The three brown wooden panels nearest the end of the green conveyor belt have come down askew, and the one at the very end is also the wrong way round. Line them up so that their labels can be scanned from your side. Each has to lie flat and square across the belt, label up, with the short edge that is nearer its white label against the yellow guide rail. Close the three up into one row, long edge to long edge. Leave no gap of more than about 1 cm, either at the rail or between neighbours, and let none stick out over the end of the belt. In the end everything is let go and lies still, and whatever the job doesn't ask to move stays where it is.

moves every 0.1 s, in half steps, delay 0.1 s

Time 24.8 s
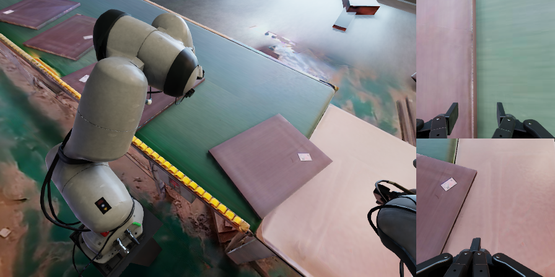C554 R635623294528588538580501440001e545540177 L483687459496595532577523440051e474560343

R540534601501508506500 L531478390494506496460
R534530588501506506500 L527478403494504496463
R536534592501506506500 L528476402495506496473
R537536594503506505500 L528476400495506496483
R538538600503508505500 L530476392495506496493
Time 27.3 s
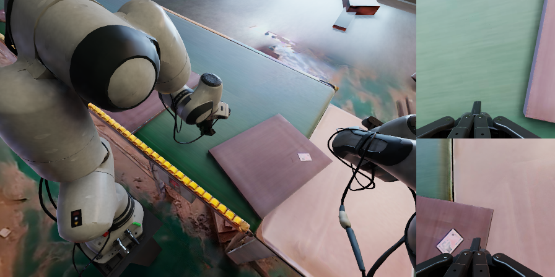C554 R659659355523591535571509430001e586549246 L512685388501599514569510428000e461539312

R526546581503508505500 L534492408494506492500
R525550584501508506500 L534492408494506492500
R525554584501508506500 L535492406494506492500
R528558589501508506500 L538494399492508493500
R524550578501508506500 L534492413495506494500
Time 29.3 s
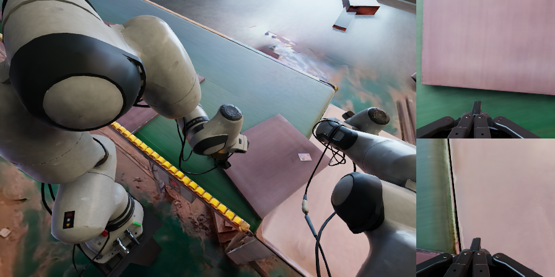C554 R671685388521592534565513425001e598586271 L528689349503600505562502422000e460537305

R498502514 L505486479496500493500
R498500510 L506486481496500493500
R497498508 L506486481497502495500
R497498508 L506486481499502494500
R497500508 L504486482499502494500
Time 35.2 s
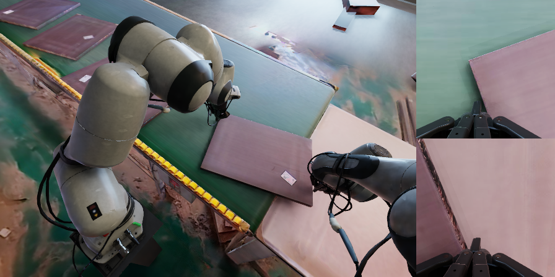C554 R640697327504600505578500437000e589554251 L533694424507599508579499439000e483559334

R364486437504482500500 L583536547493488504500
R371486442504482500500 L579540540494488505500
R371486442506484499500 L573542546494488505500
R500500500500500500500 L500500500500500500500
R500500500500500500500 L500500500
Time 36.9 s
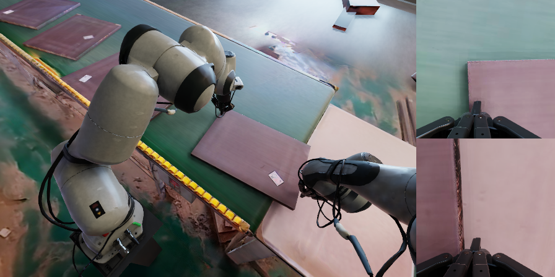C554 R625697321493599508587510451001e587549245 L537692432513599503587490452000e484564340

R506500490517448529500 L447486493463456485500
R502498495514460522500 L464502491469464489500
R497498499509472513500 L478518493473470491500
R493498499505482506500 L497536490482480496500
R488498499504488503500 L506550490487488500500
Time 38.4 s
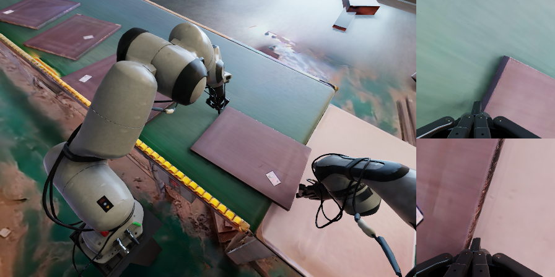C554 R617697320476596516593527477000e592549240 L536694436526596486596473490000e480570349

R380488433511486486500 L602532537495472503500
R382490432510484484500 L603536535499474498500
R386490435509484482500 L602542528502478495500
R393492436508484480500 L600540532505480493500
R397494440506486481500 L600542529507482492500
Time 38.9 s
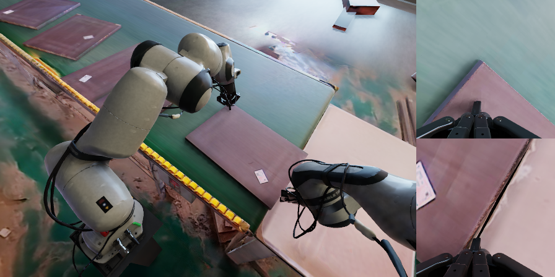C554 R597696315478595521595526483000e584544237 L552692443531595491595469503000e484578352

R402494445506486481500 L600542525507484492500
R500500500500500500500 L500500500500500500500
R500500500500500500500 L500500500
R521500502 L504506494
R509504491 L507508492
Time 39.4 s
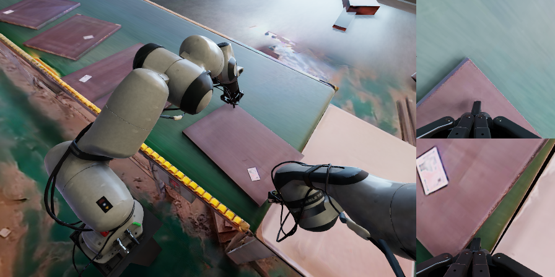C554 R586696314479595524596525485001e579542236 L557691446535594494594465505000e485580352

R503506483 L506510490
R503504483 L506510490
R503504485 L506510490
R503504485 L506510490
R514464488 L479484464499498503540
R526424493 L452458437499492503540
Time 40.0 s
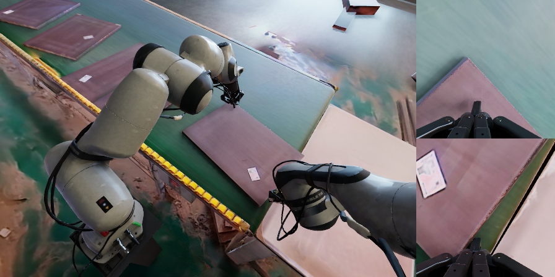C554 R586696315478595524595526484001e579542236 L557691446535593494594465505002e485579351

R540420517499502494500 L431454418501484506540
R554426540498504487500 L416454406502476508540
R558448551497506486500 L409464401503472510540
R545474540496506488500 L421478412500474509540
R544486547495506491500 L422486414500470509540
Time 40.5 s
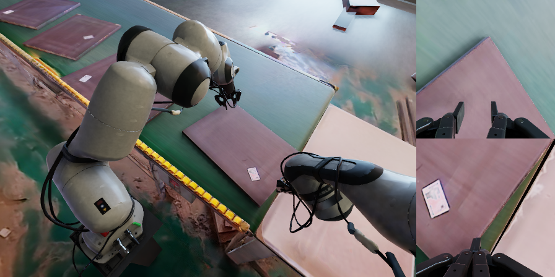C554 R593685323482595524596523483001e576540232 L548684436534594498594467512045e481565343

R544494556495506491500 L422488419500468509540
R549496569495508491500 L418488419501464511530
R540500560496506493500 L430486430502470508521
R540502565497506495500 L431486427502470508512
R542502568496506493500 L429488427502468508500
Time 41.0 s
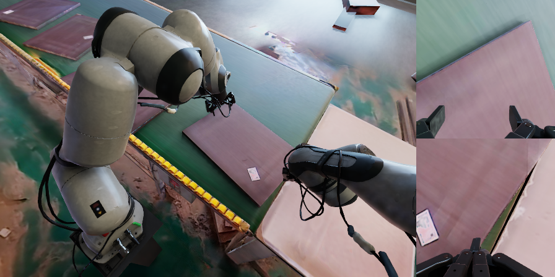C554 R601682334487596524596518478001e580542236 L536683423529596504592471527088e477554333

R548500576495506491500 L422490423502466508500
R539502563496506493500 L435492435502472508500
R541504567496506493500 L432494434504472507500
R543508570496506493500 L432496434505470509500
R549508578495506491500 L426500430505468509500
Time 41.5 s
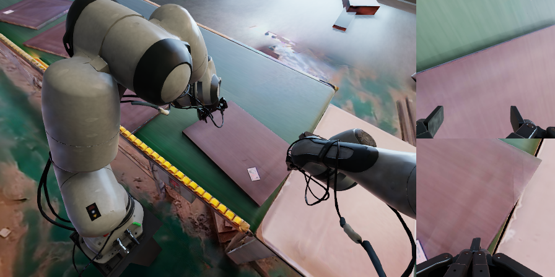C554 R609681347492597524595515473001e584547243 L525684412525596509587473542089e472547325

R541508567495504491500 L438498440502474508500
R543510570495504491500 L439498439504474507500
R545512574497506490500 L438500440504472507500
R549512583497506490500 L433504435504468507500
R541512571497506490500 L444502443503474505500
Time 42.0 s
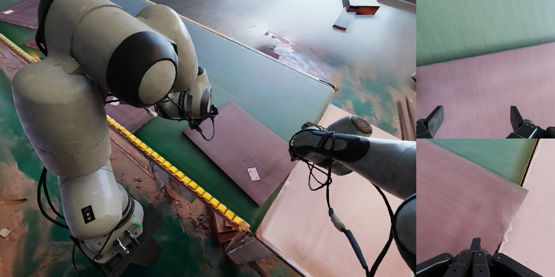C554 R616681359496597523594511469001e587553251 L514686401518597514580477555089e467542318

R543516575497506490500 L455498451505478504500
R546518577497506490500 L464496460504480503500
R553518585496506488500 L467494465505480502500
R546516573495504491500 L476494474504484500500
R544516572495504491500 L486492485504488500500
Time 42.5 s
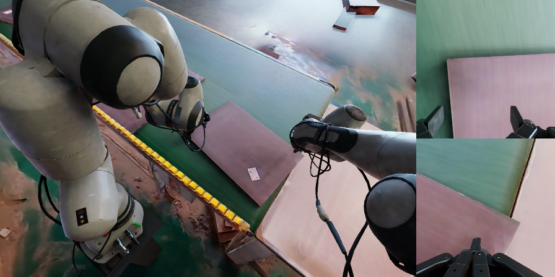C554 R624683372501597522593507464001e589562260 L505689391512598517574479564089e462539314

R540514565497504490500 L497490495502492499500
R538512561497504490500 L502488504502494499500
R533512555497504490500 L505488509
R528510546497502490500 L505488509
R525508539498502492500 L505488509
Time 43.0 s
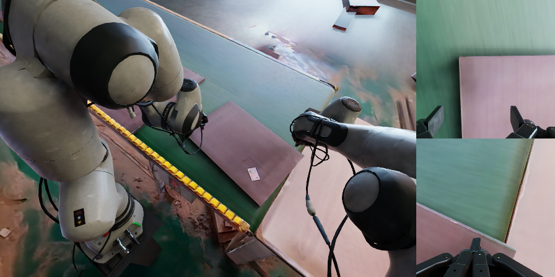C554 R630685382504598521592505461001e590571267 L503689389511598518572480566089e461539313

R523506531498502492500 L506488508
R521504528498502492500 L505490506
R517502520496500493500 L505490506
R516502519496500493500 L504490507
R516502519498500492500 L504490507
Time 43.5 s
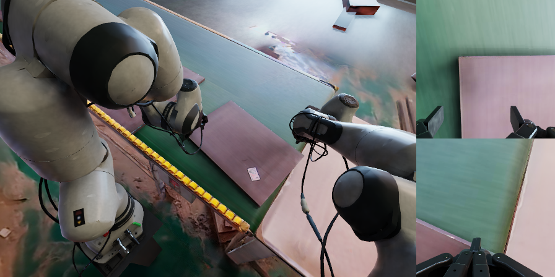C554 R632686387505598521591504460001e591576270 L503689389511598518572479566089e461539313

R516504519498500492500 L505490509
R514504513498500492500 L505490509
R509502509497500495500 L505490509
R507500505497500495500 L505490509
R508498503497500495500 L505490509
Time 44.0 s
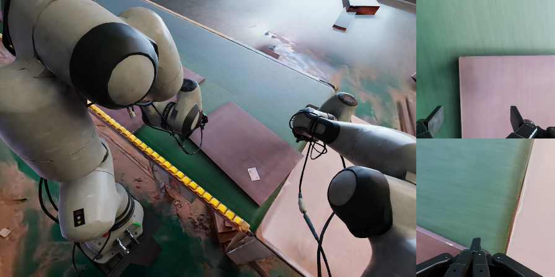C554 R634687389506598521591503459001e591579271 L503689389511598518572479566089e461539313

R506498504499500494500 L504490507
R505500502499500494500 L504492507
R505500502499500494500 L504496503
R505500502499500494500 L501498502
R507500501499498494500
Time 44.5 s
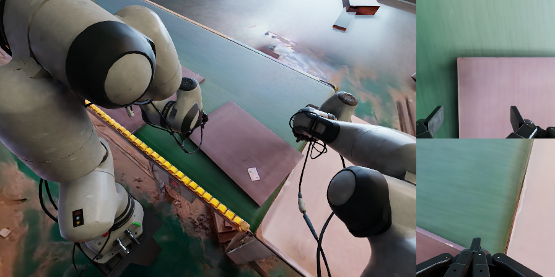C554 R634687390506598521591503459001e591579272 L504688390512598519571479567089e460538313

R507500501499498494500
R507500501499498494500
R507500501499498494500
R507500501499498494500
R505498502
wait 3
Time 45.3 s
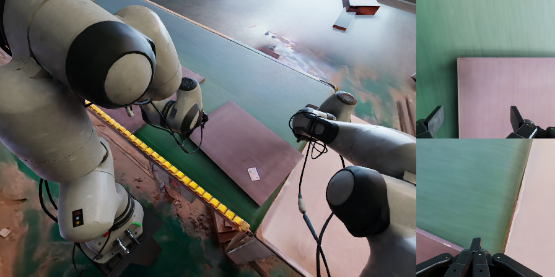C554 R634687390508598520592501460001e591579272 L504687390511598519571479567089e460538313

hold
hold
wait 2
R501522506 L502522504
R503544510502502499500 L501544506501500497500
R503560514 L500562509
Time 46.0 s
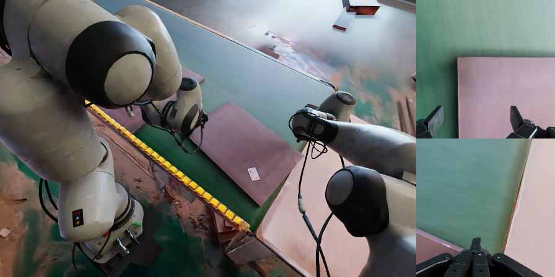C554 R634687390509598520591500460001e590580272 L504688390512597519570478568089e461539313

R505566518504504500500 L494576514
R499548512503502501500 L498568521
R496526506 L504552525
R487506493496502502500 L517536534
R478496484493502504500 L526526538
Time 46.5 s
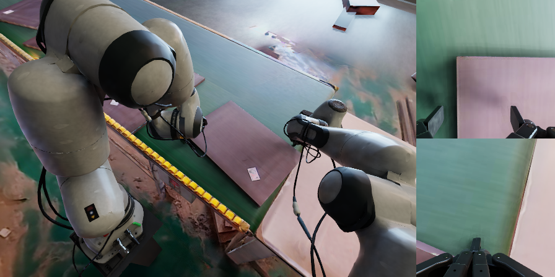C554 R634697390508598519591501458001e591585275 L504695390513597519570477568089e467542319

R479494464488504506500 L526520547503510501500
R482492444484508508500 L524520551501516502500
R487488426480512510500 L520522557499524503500
R486486411479516511500 L523520567499530503500
R480486396483520511500 L531520578501536502500
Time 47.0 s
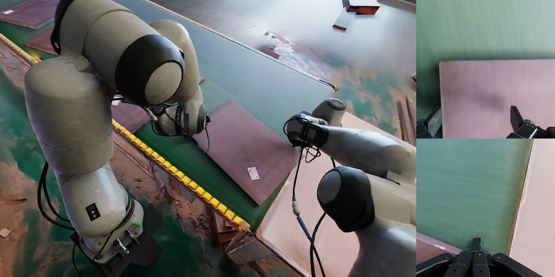C554 R633697387507599514589500455001e590584274 L507696397514597519574477563089e470545322

R468486381486522512500 L537520585501540502500
R458488371490524512500 L543522584501542502500
R448488365492524511500 L548524585499544503500
R440490365497524511500 L555526582498546501500
R432492364497524511500 L561526579498546501500
